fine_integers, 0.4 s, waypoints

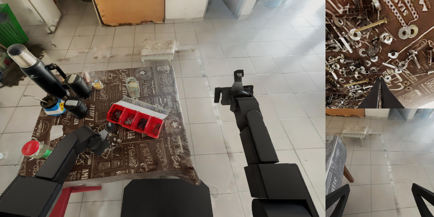R 612 -267 188, 83 -8 -55, -2 -99 13, 99. L 398 309 15, -1 0 -100, -58 -82 0, 1. Base. Camera 219 25 704, 50 0 -87, 0 -100 0
61198,-26694,18840,26631,705,14232,9892,39833,30928,1494,29924,-9533,-146,146,0,0,0

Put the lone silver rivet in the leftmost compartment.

61198,-26694,18838,26636,704,14223,9892,40524,29840,7545,29831,-9483,-944,0,-15,14,0
